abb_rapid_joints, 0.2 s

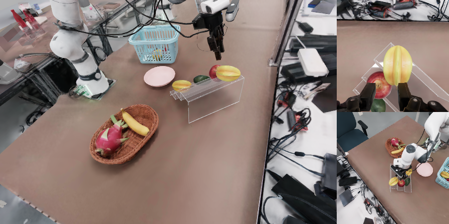R joints 18 23 -8 -92 1 129 10, 730 128 264, 25 1 -97, 1 -100 0, 36. Camera 880 -591 706, -38 57 -73, 90 41 -15
MoveAbsJ [17.6,23.2,-8.2,-91.7,0.9,129.4,9.7], vmax, fine, tool0;
g_MoveTo 36.3;

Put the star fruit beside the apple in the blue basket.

MoveAbsJ [16.9,25.9,-8.5,-87.7,1.3,128.0,10.4], vmax, fine, tool0;
